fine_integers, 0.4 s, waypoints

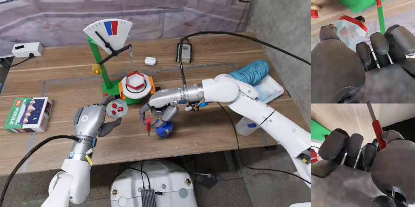R 363 -14 183, -45 45 -77, -70 -71 0, 12, tips -40 -154 232, -40 -175 233, -14 -136 142, 7 -136 145, 23 -141 130. L 431 105 192, 54 -38 -75, 84 26 48, 59, tips -43 130 233, -43 205 234, -12 139 144, 10 141 147, 28 145 133. Camera 98 -4 788, 50 -7 -86, -13 -99 0
36298,-1406,18319,-25296,10367,9091,1247,-3993,-15395,23221,-3994,-17470,23346,-1430,-13611,14208,736,-13584,14518,2309,-14150,12980,43131,10470,19214,15720,18391,876,5904,-4259,13034,23303,-4347,20478,23438,-1223,13884,14437,1012,14061,14701,2836,14463,13309

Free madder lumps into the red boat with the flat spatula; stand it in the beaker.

36290,-1388,18326,-25296,10372,9092,0,-4017,-15352,23242,-3992,-17464,23344,-1434,-13619,14192,735,-13584,14518,2307,-14157,12971,48301,8324,21235,15683,17697,3080,1612,-4255,13023,23304,-4342,20464,23438,-1223,13884,14436,1010,14063,14694,2836,14463,13308
